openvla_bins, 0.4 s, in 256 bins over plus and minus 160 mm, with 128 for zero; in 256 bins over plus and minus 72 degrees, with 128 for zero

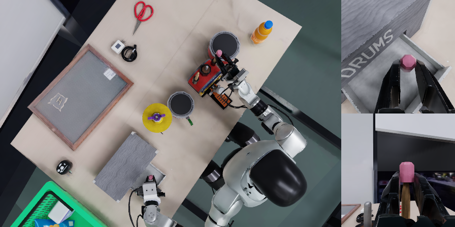R 174 -209 987, -59 -66 -46, 72 -69 6, 18. L -80 263 1117, -8 -68 73, 99 -11 0, 18. Camera 1194, 0 -10 -100

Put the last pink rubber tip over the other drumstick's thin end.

128 128 127 128 128 128 0 127 128 126 128 128 128 0
